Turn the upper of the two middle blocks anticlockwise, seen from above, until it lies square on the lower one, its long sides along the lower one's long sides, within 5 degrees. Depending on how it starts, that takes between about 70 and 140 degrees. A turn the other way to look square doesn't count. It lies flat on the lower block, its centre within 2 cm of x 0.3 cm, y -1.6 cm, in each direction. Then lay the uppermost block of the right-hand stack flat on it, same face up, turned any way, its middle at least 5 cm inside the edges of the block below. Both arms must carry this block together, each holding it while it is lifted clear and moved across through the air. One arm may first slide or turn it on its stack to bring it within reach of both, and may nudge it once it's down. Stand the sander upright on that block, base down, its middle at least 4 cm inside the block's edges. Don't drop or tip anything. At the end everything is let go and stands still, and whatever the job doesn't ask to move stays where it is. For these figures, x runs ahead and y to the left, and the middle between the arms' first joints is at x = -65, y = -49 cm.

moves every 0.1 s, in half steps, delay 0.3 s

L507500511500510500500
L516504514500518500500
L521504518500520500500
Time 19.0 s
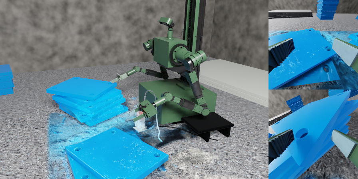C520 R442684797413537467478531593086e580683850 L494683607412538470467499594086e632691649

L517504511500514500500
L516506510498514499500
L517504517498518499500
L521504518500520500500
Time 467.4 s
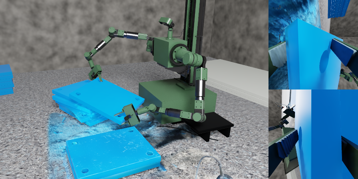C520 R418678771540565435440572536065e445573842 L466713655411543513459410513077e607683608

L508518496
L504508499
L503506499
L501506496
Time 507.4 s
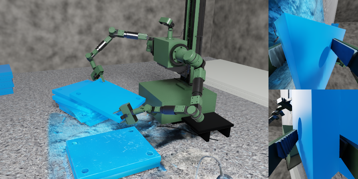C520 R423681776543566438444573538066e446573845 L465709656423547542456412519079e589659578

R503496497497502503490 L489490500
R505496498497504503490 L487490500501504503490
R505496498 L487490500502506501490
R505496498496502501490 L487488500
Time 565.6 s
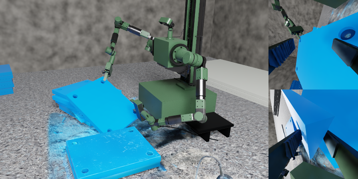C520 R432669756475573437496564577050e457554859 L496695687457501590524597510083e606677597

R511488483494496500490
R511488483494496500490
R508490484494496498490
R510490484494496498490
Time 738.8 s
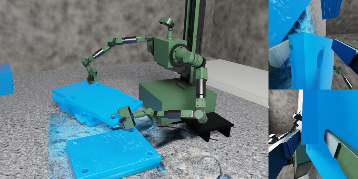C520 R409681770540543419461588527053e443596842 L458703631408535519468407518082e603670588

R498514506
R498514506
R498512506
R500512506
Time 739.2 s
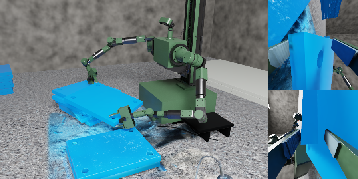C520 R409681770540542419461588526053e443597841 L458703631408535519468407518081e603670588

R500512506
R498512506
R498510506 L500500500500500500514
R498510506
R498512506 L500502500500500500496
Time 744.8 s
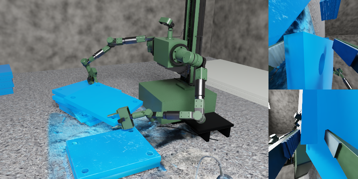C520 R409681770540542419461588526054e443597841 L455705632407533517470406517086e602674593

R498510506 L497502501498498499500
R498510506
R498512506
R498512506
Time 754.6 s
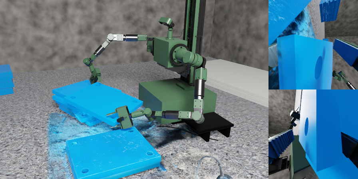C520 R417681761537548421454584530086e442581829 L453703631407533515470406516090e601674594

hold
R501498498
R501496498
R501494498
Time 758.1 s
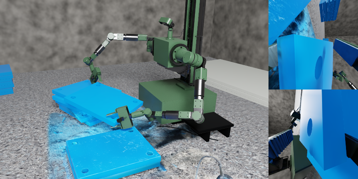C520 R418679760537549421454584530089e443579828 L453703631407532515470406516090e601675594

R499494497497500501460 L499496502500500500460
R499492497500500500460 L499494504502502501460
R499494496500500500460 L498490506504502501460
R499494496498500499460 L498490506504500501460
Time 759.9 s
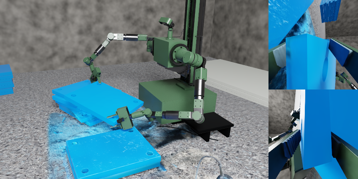C520 R418679761537549421454584531053e443579829 L454705630407534513469407518069e601674593

R499494496 L498494506
R499494497 L498494506
R499496497 L500492506
R498496495 L501492504
R498496493 L500494500
R499496491 L499494496
R500496489 L500494494
R501496485 L501494492
R500496483 L502494488
R501496481 L504494484
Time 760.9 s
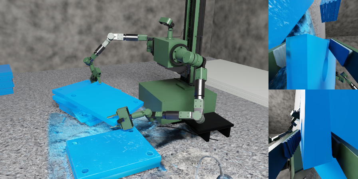C520 R418680760537549421454584530053e443579828 L454705629407534514469407518069e602674593

R501496479 L502494484502498501490
R500498477 L503496480
R501498475 L504496478
R500500500500500500490 L500500500500500500490
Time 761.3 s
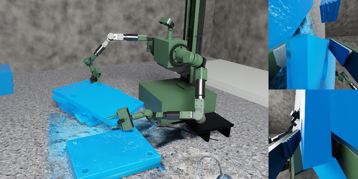C520 R418680757537549421454584530053e442579826 L454704625407533514469407518069e603673592

R500500500500500500490 L500500500500500500490
R501480496 L495494513
R496484511 L497500509
R495492519 L503506503
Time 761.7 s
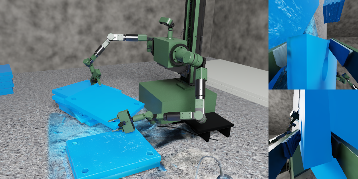C520 R419682756537551422455583533053e442580825 L456710625408536514466407516069e603673592

R497494520 L493502525
R488482534495500502490 L501508515
R492486529 L491498535
R485468531490500503490 L490498539506498500490
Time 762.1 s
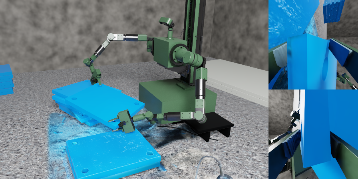C520 R419682757538550422456584532051e442580826 L457710625408536515466407516069e604673592

R480464544490500503490 L487498542506496500490
R490464528492500499460 L474498554
R482464561494502500460 L467500562503492499460
R480466567489504502460 L459498570504492501460
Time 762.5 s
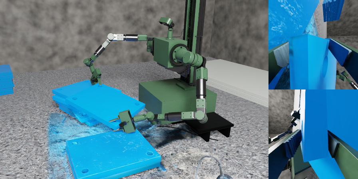C520 R419682758538550422455584532050e442580827 L459710625408536517466407517066e606672590

R488486538496502501460 L454498566504490501460
R479472541490504505460e502494535 L450496554502488501460
R479468556488504504460e502494546 L439496567501486503460e440558572
R477464564489504507460e502488548 L435490566503486503460e438558571
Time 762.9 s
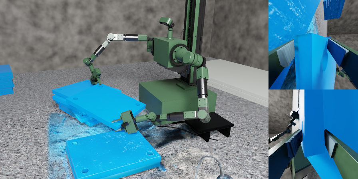C520 R419682759539551424456583533046e442580826 L464710624409538520465408518061e608669587

R477472562485506505490e502498554 L432484575506488507460e432562575
R477472564489506502460e501496549 L429488561505484504460e431560573
R479478563483510505460e500504558 L411492585513478505470e417584598
R478482565487508506460e500502551 L406482587517480506484e413584598
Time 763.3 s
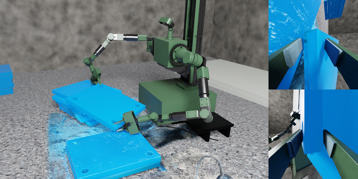C520 R420680758542553426456583534043e442579826 L467711621410540519465409524031e610668586

R476484559479510510490e500508558 L429482589521490508493e425564577
R480484550487508506460e501506545 L469486557516498504500e458530540
R468492552480512514460e498512552 L470490587524502505500e454534545
R469490550483508513460e500510547 L478490583522504504500e459526536
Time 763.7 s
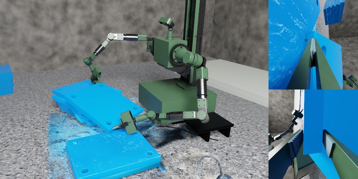C520 R420679760543553427458584536042e443579828 L461710622408539510464410526000e607672591

R485494524492506505490 L491500541511502500500e472514519
R485500531502502505462e501502515 L496518528515498495500e473514520
R494500511501500503462 L501510522509500499500e478508513
R495502507501500503463 L502520513512496496500e480510514
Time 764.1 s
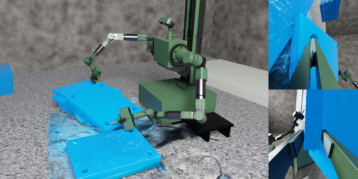C520 R419677763539546420457586529039e443579829 L457707628407536511467408520000e604674594

R487504525e499506508 L500512506506498496500e481506510
R495504509 L503510499e483504506
R495502507 L503508499e483502505
R496502505 L503508499e485502505
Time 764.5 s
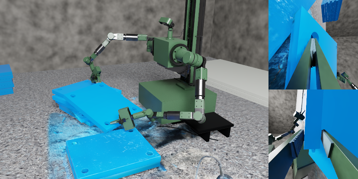C520 R418677764538546420457585529038e443579830 L456707631407535513467407518000e603675595

R496502505 L503508497e485504505
R496504505 L503506499e485502505
R496504505 L500504500e483502505
R495502507
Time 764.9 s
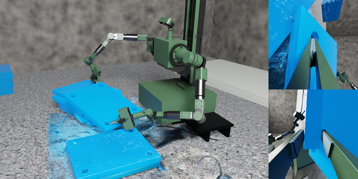C520 R418677764538546420456585528038e443579830 L456707631407535514467407517000e603675595

R495502507
R496504505
R496504505
R496502505
R495500509502500501519 L511496498
R493500512502500501519 L522488497
R491500512501502503514 L516492497
R497492509 L510494497
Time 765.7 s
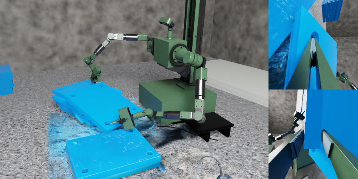C520 R418677765538546420456585528042e443578830 L457707632408536514467407516000e604675594

R495482513 L511494498
R493478514 L513492498
R493480514 L511492498
R495480507511498506488 L505492491494494504514
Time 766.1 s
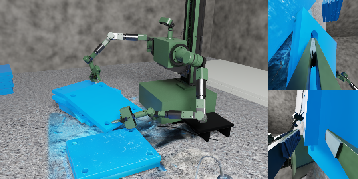C520 R416674767536547420454584529056e443576832 L460705632408536514466407516000e606674594

R498480499519498513488 L497492484491490507513
R498478495520498516483 L497494486490488509519
R499480496520498516486 L497494484488488509513
R499480497520498516482 L497494486489488507518
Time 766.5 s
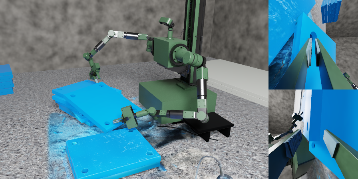C520 R415669769535554423451580534046e445569831 L461703630406534510468407518014e609676596

R497478497520498516486 L495492485491488507513
R498488489520498516489 L499496491494492504519
R500498477520498516493 L503500499499498502515
R502502482514500509500 L504500499500500500505
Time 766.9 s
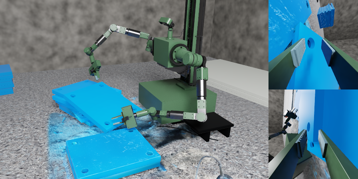C520 R415665768529568432442569543022e450555824 L460701626404528499473407523040e611682605

R501502481514500509493 L503500499500500500516
R499504478519498513494 L503500499500500500516
R501502481515498512500 L503500499500500500505
R502502484513498511500 L503500499500500500515
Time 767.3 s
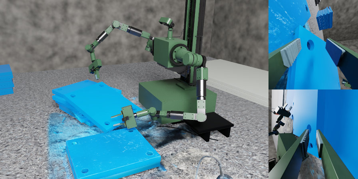C520 R415665765523577441436558551013e455547816 L460701626404527497473407524066e612683608

R500502483515498512500 L503500499502498501515
R500502483515498512500 L503500499503498499505
R499502491508500507500
R501502492507500505489
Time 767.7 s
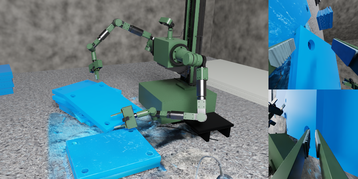C520 R415665759517585450430547554011e459542807 L461701625404527496473407524086e612683608

R500502489510500508489
R498502487512500509500
R500502487510500508500
R500502494506498507500
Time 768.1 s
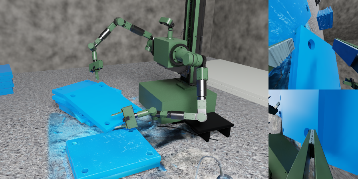C520 R415665757513589455428539557000e463540800 L461701626404528497472407524086e613683608

R499506497509498505500
R498510499511500506500
R498512499508500507500
R500510500506500507500
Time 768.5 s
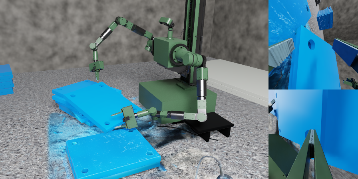C520 R416665755509592461426532559000e466538794 L461702626404528497472407524086e613683608

R499510502508500507500
R498510499509500505500
R498510499509500505500
R500510500508498507500
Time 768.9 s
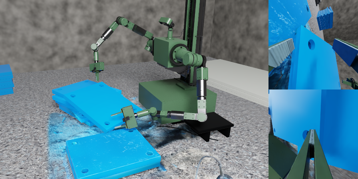C520 R416667755505594466424526560000e469538789 L461701626404528497472407523086e613683608

R500506500505498504500
R500508500505500504500
R497510501508500507500
R498510499508500507500
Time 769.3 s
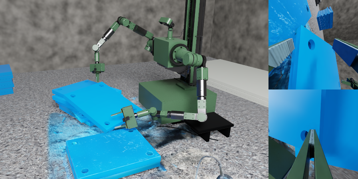C520 R416669754502595470423520560000e472538784 L461701626404528497472407523086e613683608

R501508498508500507500e508498490
R500506500507500505500e503498499
hold
hold
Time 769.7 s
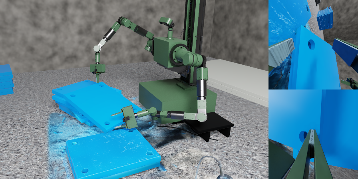C520 R416670754497597476422513561000e474538781 L461701626404528497472407523086e613683608

hold
R497502503
hold
hold
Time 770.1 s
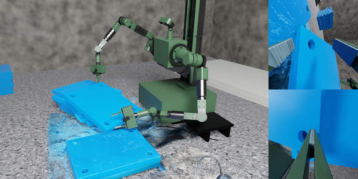C520 R416671754497597477422512561000e474538781 L461701626404528497472407523086e613683608

R503504499
R504506495
R505506493
R506508496
R503506499e491500512
R500504500e491500514
R499504502
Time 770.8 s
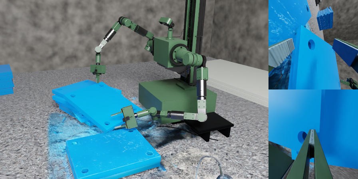C520 R416671754496597477422511561000e474538781 L461701626404528497472407523086e613683608

R499504502
R499504502
R499504502
R499504502
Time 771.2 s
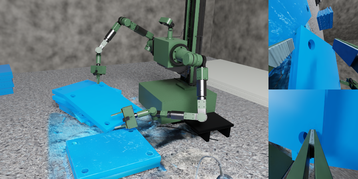C520 R417672753496597477422512561000e473538782 L461701626404528497472407523086e613683608

R501504503
R501504504e492498516
R501504504e491498518
R501504504
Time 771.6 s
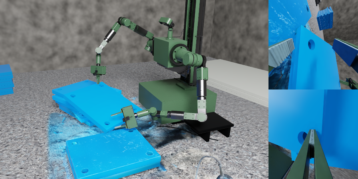C520 R417673753496597477422511561000e473538782 L461701626404528497472407523086e613683608

R501504504
R501504504
R502506505
R502508505
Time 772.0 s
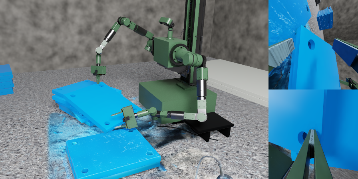C520 R417673753496597476422512561000e472538784 L461701626404528497472407523086e613683608

R502508505
R502510507
R502510507
R502512507
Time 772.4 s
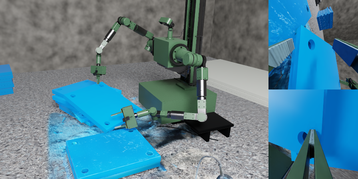C520 R417673753496597476422512561000e472538785 L461701626404528497472407523086e613683608

R502512507
R502514507e487506512
R501516509e486508514
R499516508
R499518508
R498520510
R498522510
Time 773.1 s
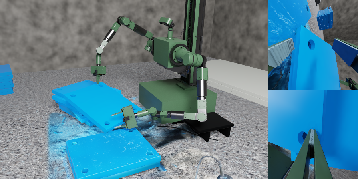C520 R417673753495597475422512561000e471537786 L461701626404528497472407523086e613683608

R498524510
R498526510
R498526510
R498526512
R498526510
R498526510
R498526512
R498526510
R498526510
R498526512
R498526512
R498526510
R498526512
R498526512
R498524510
R498524510
R500500500500500500500
R500500500500500500500
R514528524504500495500
R510508508
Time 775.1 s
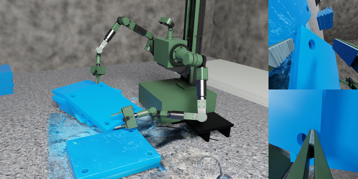C520 R414670751493596474421511561000e471538786 L461701626404528497472407523086e613683608

R515506518
R508500507e503498499
hold
hold
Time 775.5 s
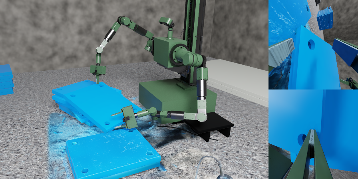C520 R417673753495597476421511561000e471537786 L461701626404528497472407523086e613683608

hold
hold
hold
hold
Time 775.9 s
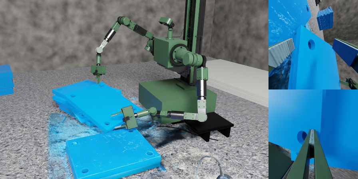C520 R417673754496597476422512561000e472537786 L461701626404528497472407523086e613683608

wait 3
R499488502
R497478508
R497474509
R497474509
R496482516491504495514
R496492522481506489509
R496496516486504491500
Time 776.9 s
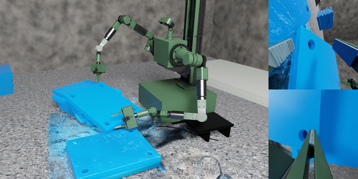C520 R416668755496597476421512561000e471535790 L461701626404528497472407523086e613683608

R498498516486504491506
R499498521481506487507
R495498519486506491500
R496498516486504491508
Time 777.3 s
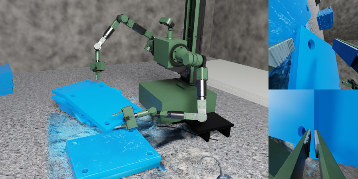C520 R416666758502594466424524561014e467534801 L461701626404528497472407523086e613683608

R499496521481504489508
R498498518488504493500
R498498518486506491508
R499496521480506486508
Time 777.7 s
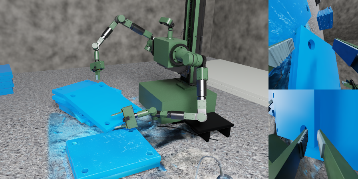C520 R415666764508589455429536560024e462537813 L461701626404528497472407523086e613683608

R498500518486504491500
R498500516486504491508
R497496520481506487508
R495500519488506491500
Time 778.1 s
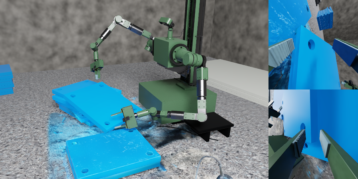C520 R415666768512583446434547558032e457541825 L461701626404528497472407523086e613683608

R504502506488504491512
R509502499481504489512
R508504501478506485515
R508506503478506485511
